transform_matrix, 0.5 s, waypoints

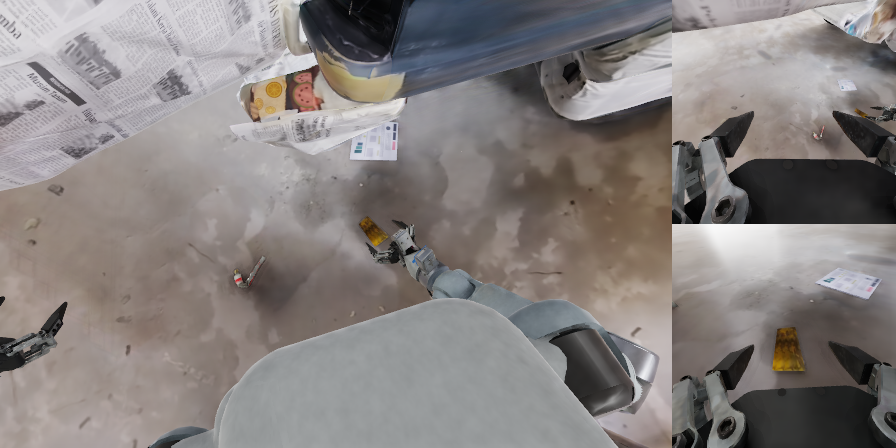R 329 -191 41, 76 31 -58, 38 -92 0, 101. L 297 457 523, 74 -31 -59, -38 -93 0, 101. Camera 109 8 1191, 23 -7 -97, -30 -95 0
right matrix: 0.532 0.383 0.755 0.329 0.220 -0.924 0.314 -0.191 0.818 -0.001 -0.575 0.041; gripper: 0.101
left matrix: 0.552 -0.378 0.743 0.297 -0.223 -0.926 -0.306 0.457 0.804 0.003 -0.595 0.523; gripper: 0.101

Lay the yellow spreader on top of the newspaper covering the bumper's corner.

right matrix: 0.529 0.388 0.755 0.329 0.223 -0.922 0.318 -0.189 0.819 0.000 -0.573 0.031; gripper: 0.085
